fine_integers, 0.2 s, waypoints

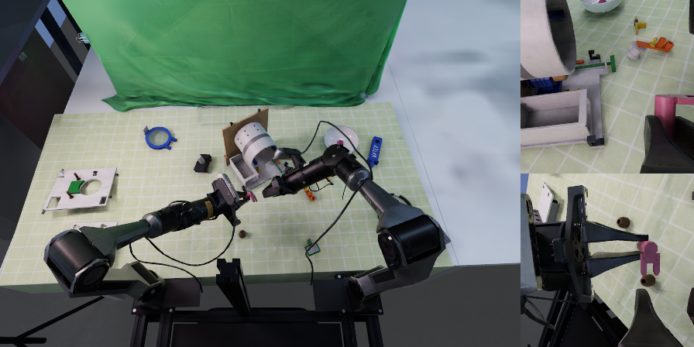R 235 -41 168, -8 72 -69, 39 -61 -69, 34. L 240 38 117, 47 -70 -53, -87 -47 -14, 13. Camera -136 -10 934, 49 0 -87, 1 -100 0
23498,-4052,16776,-22732,-5090,-1076,3359,23988,3807,11697,20620,-13364,12497,1301

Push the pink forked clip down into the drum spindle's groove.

23194,-3947,16676,-22686,-5120,-852,3430,22967,2950,12152,19897,-13528,12529,52
